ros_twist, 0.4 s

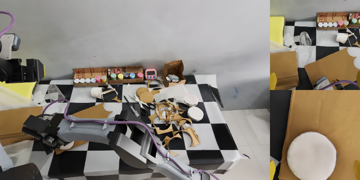R 230 275 48, 41 23 -89, 52 -85 2, 87. L 300 317 361, 69 -2 -72, -1 -100 1, 93. Camera -110 2 723, 66 -5 -75, -7 -100 0

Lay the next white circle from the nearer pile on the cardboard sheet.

right_twist: {linear: {x: 0.006, y: -0.122, z: 0.020}, angular: {x: -0.01, y: 0.01, z: -0.14}}
right_gripper: {position: 0.087}
left_twist: {linear: {x: 0.000, y: 0.000, z: 0.000}, angular: {x: 0.00, y: 0.00, z: 0.00}}
left_gripper: {position: 0.093}
